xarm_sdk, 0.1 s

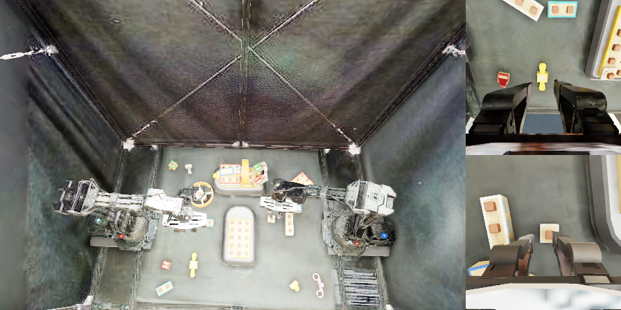R 57 -156 67, -26 2 -97, 16 99 -3, 24. L -42 195 208, -13 -2 -99, 1 -100 1, 26. Camera -219 19 1228, 44 2 -90, 3 -100 0
right.set_servo_cartesian([57.2, -156.4, 66.7, -178.5, -14.9, 170.6])
right.set_gripper_position(386)
left.set_servo_cartesian([-42.1, 194.6, 208.0, 179.2, 7.6, 0.7])
left.set_gripper_position(421)

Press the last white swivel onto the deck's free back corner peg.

right.set_servo_cartesian([62.2, -149.0, 51.5, -180.0, -15.2, 170.4])
right.set_gripper_position(379)
left.set_servo_cartesian([-28.6, 234.3, 211.3, 179.4, 5.5, 0.1])
left.set_gripper_position(433)
